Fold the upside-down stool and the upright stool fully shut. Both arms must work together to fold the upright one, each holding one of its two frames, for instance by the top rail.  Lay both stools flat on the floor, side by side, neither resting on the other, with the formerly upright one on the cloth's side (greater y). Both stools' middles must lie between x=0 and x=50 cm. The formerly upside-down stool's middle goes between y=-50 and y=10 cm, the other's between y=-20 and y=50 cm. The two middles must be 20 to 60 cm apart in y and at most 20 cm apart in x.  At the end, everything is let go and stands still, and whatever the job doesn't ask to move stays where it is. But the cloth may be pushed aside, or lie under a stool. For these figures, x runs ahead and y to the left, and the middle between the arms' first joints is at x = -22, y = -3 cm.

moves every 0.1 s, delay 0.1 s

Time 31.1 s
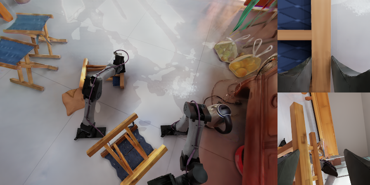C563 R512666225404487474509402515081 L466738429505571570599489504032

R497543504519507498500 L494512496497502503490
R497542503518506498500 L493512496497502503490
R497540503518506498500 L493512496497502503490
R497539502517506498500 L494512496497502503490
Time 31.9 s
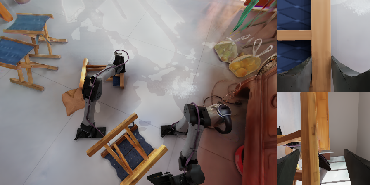C563 R512673228402491480510400500081 L466738429505571571599489504032

R497531500512503498500 L493512495497502503490
R497531500511503498500 L494512495497502503490
R497531500511503498500 L494512495497501503490
R497531500512503498500 L494512495496501503490
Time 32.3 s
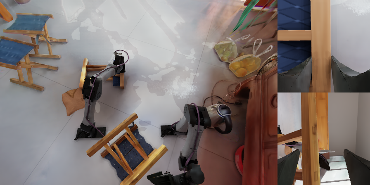C563 R512675227402491481509400498081 L466738429505570571599489504032

R497524500510502498500 L494512495496501503490
R498513501505501499500 L494512496497501503490
R499505501 L494512496497501503490
R500503500 L494512495496501503490
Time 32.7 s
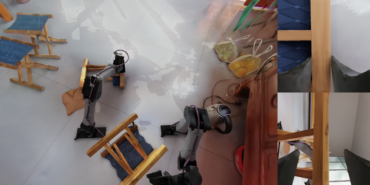C563 R512680227402494481508401490081 L466738429505570571599489504032

R499502500 L494512495497501503490
L494512496497502503490
L494512495496501503490
L494512495496501503490
L494512496497501503490
R494499505 L497504498498501502537
R488497509 L499496500500500500537
